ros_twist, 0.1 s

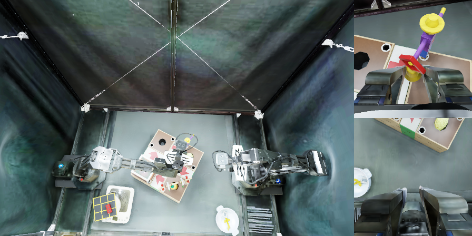R -3 -289 285, 2 22 -98, 100 0 2, 17. L 110 -59 145, 69 -16 -71, -22 -98 1, 21. Camera -220 -21 1244, 43 -1 -90, 3 -100 3

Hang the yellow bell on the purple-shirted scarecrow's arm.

right_twist: {linear: {x: 0.000, y: 0.000, z: 0.000}, angular: {x: 0.00, y: 0.00, z: 0.00}}
right_gripper: {position: 0.018}
left_twist: {linear: {x: 0.007, y: -0.017, z: -0.029}, angular: {x: 0.00, y: 0.00, z: 0.00}}
left_gripper: {position: 0.008}
